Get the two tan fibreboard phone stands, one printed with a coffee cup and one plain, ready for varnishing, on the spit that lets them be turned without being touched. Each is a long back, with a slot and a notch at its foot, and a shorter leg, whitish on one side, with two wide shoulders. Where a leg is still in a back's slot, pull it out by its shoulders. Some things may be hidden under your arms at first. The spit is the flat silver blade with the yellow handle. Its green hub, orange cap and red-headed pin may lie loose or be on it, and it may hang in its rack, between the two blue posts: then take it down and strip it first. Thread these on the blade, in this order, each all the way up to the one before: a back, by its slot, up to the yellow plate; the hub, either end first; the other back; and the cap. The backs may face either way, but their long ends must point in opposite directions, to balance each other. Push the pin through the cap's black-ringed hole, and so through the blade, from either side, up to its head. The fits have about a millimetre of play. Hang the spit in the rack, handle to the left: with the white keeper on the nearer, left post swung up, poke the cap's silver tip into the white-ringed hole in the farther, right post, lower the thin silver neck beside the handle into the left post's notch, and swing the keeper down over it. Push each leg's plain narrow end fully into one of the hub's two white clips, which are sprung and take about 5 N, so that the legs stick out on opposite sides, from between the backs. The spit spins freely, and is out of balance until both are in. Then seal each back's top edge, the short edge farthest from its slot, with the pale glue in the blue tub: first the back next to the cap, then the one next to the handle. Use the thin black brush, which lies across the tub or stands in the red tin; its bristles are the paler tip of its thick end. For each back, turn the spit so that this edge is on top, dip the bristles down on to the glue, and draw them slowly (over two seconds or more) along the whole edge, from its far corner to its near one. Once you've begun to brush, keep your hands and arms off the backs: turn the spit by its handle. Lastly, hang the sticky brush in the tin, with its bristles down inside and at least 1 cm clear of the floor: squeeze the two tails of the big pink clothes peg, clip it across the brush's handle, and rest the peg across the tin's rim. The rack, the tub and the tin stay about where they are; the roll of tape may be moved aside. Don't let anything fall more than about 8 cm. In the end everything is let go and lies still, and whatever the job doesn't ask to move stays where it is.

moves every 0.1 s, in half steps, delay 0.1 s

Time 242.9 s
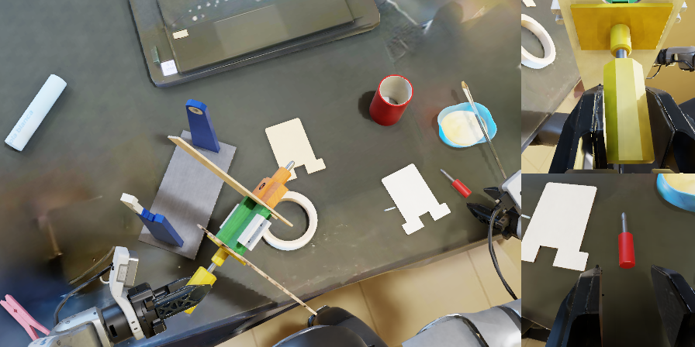C572 R592736315449565556577506563034e597671267 L486702276590514541531413462026e448688217

R519502494498500490500
R519500494498498490500
R519502494496498491500
R517504497496498489500
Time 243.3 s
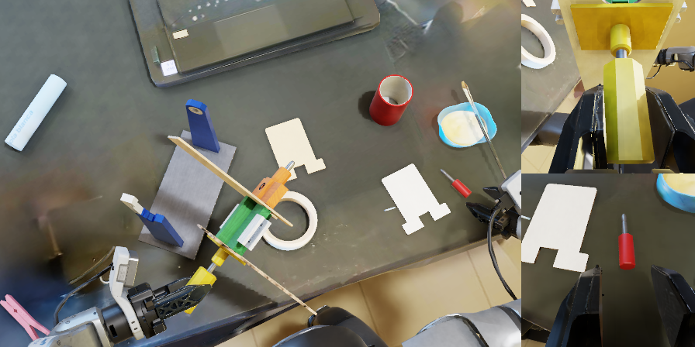C572 R592736315449565557577506563034e597671267 L486702276590514541531413462026e448688217

R516508499496500489500
R507520513496500489500
R496532521498498490500
R500538518496498489500
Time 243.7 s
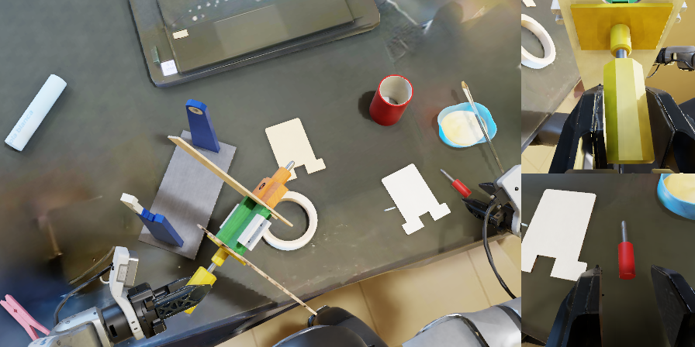C572 R589738319448563557577506563034e596673268 L486702276590514541531413462026e448688217

R509534509496500487500
R520524501494500486500
R520516496495500488500
R523510494496500489500
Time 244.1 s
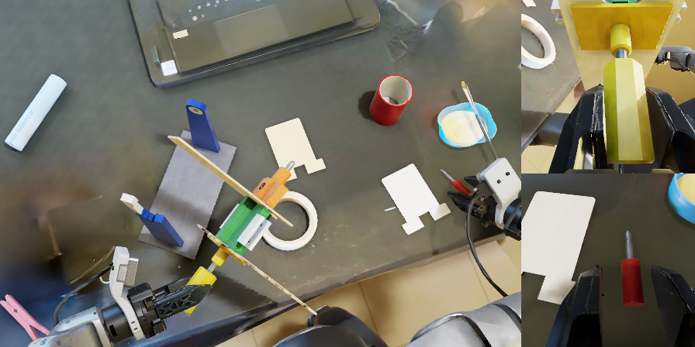C572 R587742321449564557577506564034e595677270 L486702276590514541531413462026e448688217

R521506493496500489500
R522504491496500489466
R521504493496500489466
R523504494498500490480
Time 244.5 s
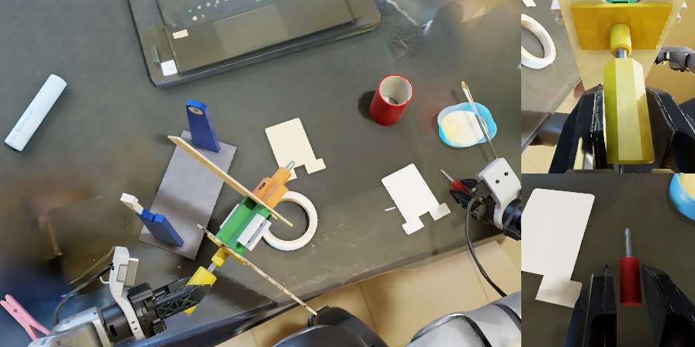C572 R586742321449565556577506564017e595678270 L486702276590514541531413462026e448688217

R524504492496500489488
R523504494498500490488
R521504493496500489488
R521480493498500490490
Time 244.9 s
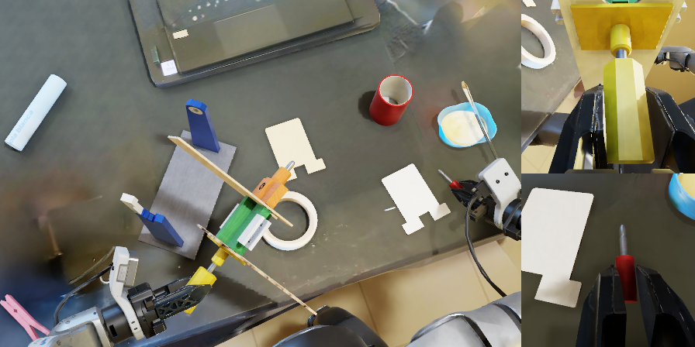C572 R587742321449565557577506563013e595677270 L486702276590514541531413462026e448688217

R520458492498498490490
R518440496499500493490
R512438499
R511458501
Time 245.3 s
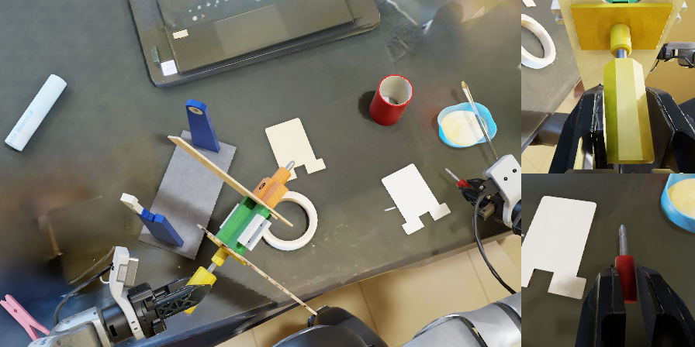C572 R588735320450567555577505564013e596670270 L486702276590514541531413462026e448688217

R511480501e504482493
R513496500e505498489
R516500499500498491490
R513500502499498493490
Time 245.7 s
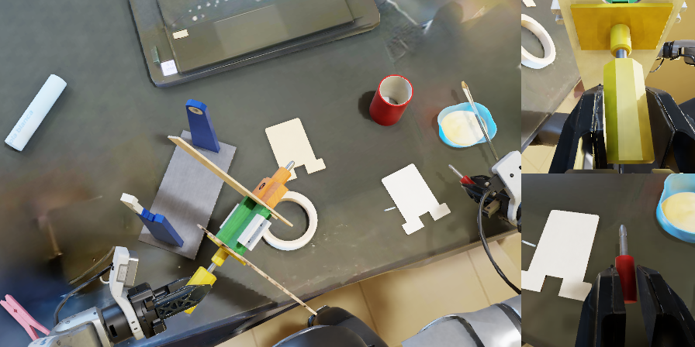C572 R587731320449565556577506563013e597665270 L486702276590514541531413462026e448688217

R517502497497498492490
R520502496498500490490
R520502496498500490490
R520502496498500490490
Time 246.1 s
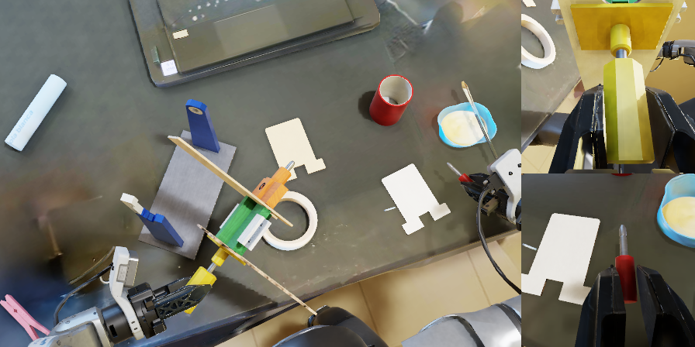C572 R587731321449565556577506563013e597666269 L486702276590514541531413462026e448688217

R520502496498500490490
R520502496498500490490
R520502496498500490490
R520502496498498490490
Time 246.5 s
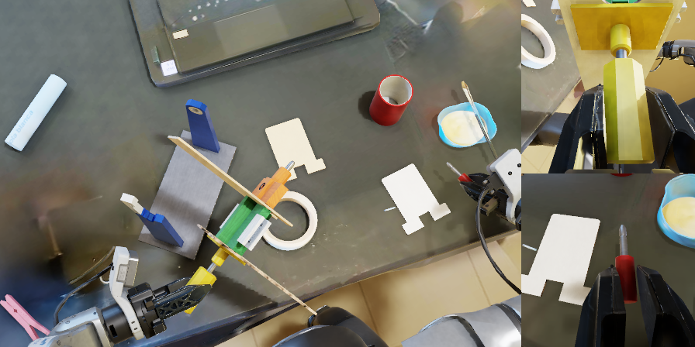C572 R587731321449565556577506563013e597666269 L486702276590514541531413462026e448688217

R521502495498498490490
R518504496499500493490
R513504496498500495490
R513504496
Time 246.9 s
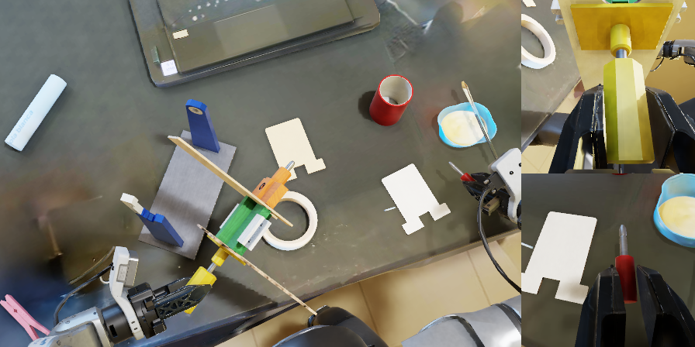C572 R588731321450566556577504563013e597665270 L486702276590514541531413462026e448688217

R512504495498500495490
R512502495498500495490
R512502495498500495490
R511502496
R513502497
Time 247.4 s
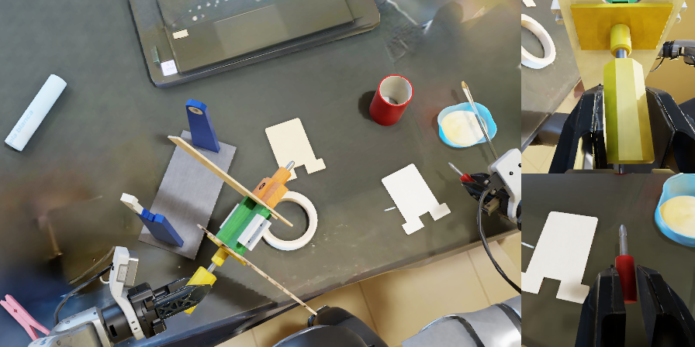C572 R588731321450566556577505564013e597665270 L486702276590514541531413462026e448688217

R513502497498500495490
R513502496498500495490
R513502496499500493490
R505502494496498498490
R496500494495496502490
R478494487488494514490
R460490482486492524490
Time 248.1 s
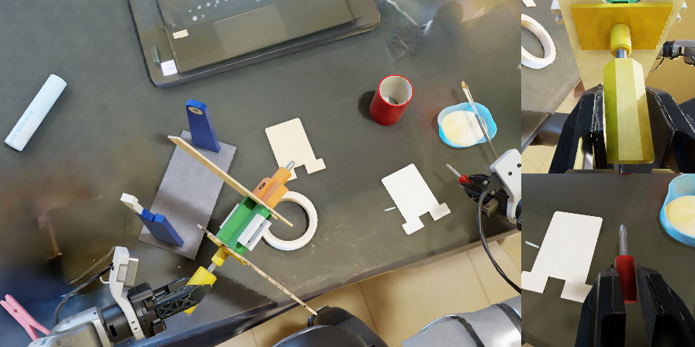C572 R585731320446565553575509565013e597665270 L486702276590514541531413462026e448688217

R445482479484488532490
R438480476482486536490
R435476474481486538490
R433474473479486537490e504504491
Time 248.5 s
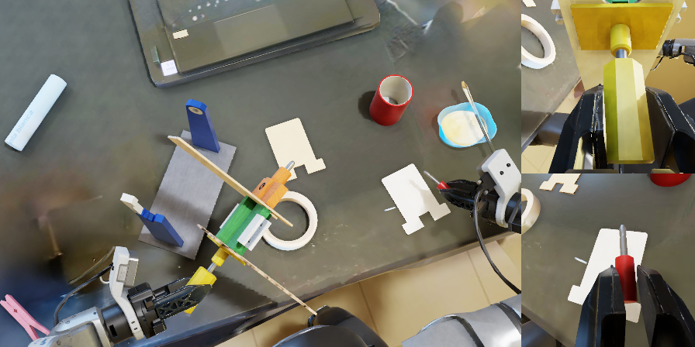C572 R575728316431557543567529569013e597665270 L486702276590514541531413462026e448688217

R431474472479486537490e506508487
R427472472482484536490
R424472473483482538490
R426472470481484538490
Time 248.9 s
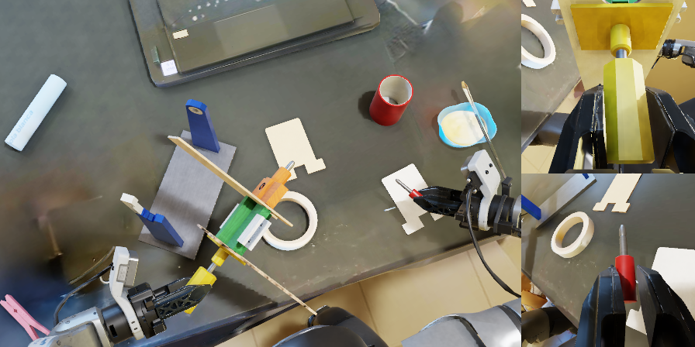C572 R561723311414541529549553569013e597667269 L486702276590514541531413462026e448688217

R428474469480486539490
R431472468479486538490e501528489
R431472468480484539490e499538488
R432470466481482538490
